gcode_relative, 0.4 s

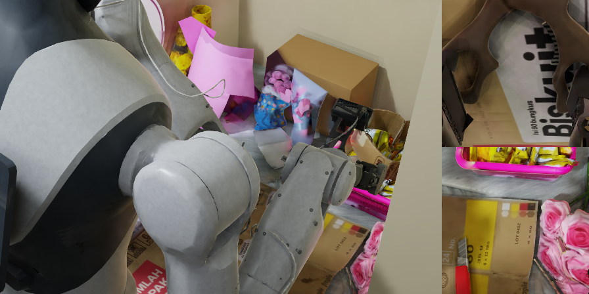R 459 -242 260, 80 12 -58, 14 -99 -1, 121. L 318 11 17, 0 4 -100, -3 -100 -4, 74. Camera -407 -591 1096, 60 46 -66, 61 -79 0

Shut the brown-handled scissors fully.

T2 G91 G1 X-2.1 Y0.1 Z1.4 A0.6 B-0.2 C-0.1 S54.9
